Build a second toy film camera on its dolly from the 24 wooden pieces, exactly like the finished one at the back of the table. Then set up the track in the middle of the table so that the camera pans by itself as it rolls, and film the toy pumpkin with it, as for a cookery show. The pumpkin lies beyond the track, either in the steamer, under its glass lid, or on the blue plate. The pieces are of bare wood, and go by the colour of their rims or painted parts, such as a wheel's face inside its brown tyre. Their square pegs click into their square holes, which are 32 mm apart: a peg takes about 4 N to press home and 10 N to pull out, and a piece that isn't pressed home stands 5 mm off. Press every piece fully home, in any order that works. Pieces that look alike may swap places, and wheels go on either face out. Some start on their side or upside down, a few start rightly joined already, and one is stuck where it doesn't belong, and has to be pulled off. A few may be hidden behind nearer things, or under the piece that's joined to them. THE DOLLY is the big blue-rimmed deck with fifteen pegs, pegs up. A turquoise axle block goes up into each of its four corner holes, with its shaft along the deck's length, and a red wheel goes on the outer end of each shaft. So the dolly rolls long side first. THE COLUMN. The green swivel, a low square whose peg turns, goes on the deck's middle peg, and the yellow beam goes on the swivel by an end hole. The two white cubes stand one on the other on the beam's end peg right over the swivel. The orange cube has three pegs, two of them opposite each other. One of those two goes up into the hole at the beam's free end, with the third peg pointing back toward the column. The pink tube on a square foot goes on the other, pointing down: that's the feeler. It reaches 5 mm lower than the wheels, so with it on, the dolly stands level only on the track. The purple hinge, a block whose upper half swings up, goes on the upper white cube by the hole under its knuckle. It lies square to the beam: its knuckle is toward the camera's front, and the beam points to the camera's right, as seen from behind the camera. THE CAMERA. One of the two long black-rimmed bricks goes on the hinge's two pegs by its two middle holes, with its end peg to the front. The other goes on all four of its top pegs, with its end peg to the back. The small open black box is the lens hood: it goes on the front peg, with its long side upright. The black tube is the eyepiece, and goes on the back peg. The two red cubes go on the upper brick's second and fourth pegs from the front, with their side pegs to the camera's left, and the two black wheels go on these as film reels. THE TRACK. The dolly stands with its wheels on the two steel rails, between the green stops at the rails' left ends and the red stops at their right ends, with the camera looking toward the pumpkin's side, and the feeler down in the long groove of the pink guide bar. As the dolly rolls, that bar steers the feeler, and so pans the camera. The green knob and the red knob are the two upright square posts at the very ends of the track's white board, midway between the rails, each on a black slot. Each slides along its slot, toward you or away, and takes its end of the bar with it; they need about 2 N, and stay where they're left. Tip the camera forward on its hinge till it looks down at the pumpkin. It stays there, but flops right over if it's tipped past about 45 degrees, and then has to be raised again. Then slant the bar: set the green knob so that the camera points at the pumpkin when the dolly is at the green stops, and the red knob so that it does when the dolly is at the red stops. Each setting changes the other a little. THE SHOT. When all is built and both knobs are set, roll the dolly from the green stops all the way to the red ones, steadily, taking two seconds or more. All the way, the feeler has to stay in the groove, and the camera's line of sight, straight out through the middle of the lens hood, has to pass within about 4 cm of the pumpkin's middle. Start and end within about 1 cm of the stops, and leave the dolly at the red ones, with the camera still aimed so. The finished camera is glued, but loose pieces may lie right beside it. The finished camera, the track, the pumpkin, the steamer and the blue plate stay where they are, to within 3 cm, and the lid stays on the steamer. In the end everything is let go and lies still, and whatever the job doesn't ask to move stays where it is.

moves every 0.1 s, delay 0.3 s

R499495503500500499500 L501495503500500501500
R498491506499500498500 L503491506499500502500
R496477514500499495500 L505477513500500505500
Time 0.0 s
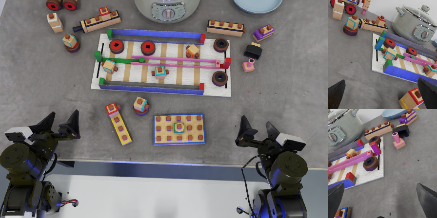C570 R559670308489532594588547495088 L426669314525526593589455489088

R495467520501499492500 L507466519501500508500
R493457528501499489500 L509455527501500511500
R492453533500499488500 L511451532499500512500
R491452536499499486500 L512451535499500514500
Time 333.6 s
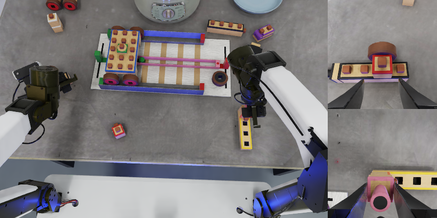C570 R560676318527596501496502400030 L410674340467569564589501546040

R500500500500500500490
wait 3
R500500500
R500498500
R499495500
R499491500
R499491499
R499493498
R499496498
R499497499
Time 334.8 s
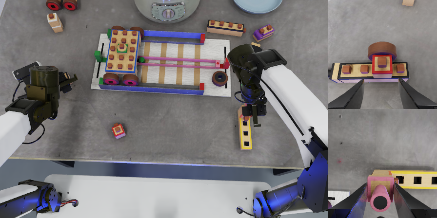C570 R560674319527596502496503400030 L410674340467569564589501546040

R499497499
R499497499
R499498498
R499498499
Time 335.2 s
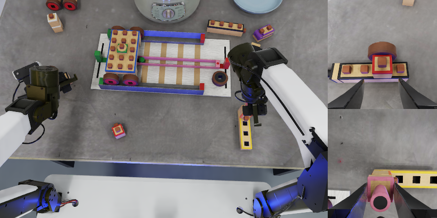C570 R560673319527596501496502400030 L410674340467569564589501546040

R499498499
R499498499
R499498499
R499498499
R499498499
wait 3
R500501499499501501490
hold
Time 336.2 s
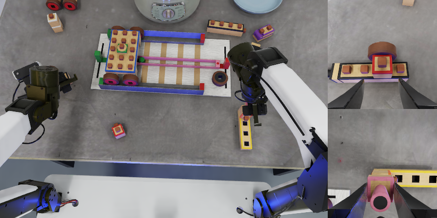C570 R560673319527596501497502400030 L410674340467569564589501546040

R499503499
R499503500
R499504500
R499504500
R499503500
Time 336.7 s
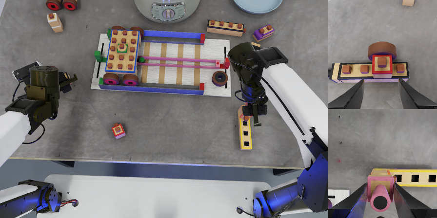C570 R560673319526596501496502400030 L410674340467569564589501546040

R499502500
R500502500
R500502500
hold
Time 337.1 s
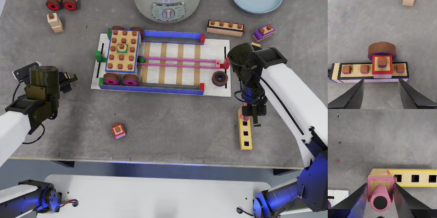C570 R560674318527596500496501400030 L410674340467569564589501546040

hold
R500502501500501501490
R500503501
R500502501
hold
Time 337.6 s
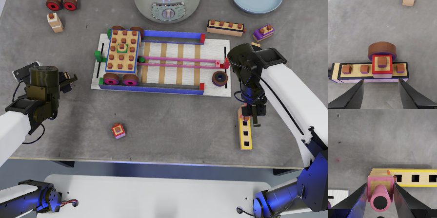C570 R560674318526597500496501400030 L410674340467569564589501546040

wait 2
R500501500
R500502500
R499503500
R499504500500499499490
R499503500
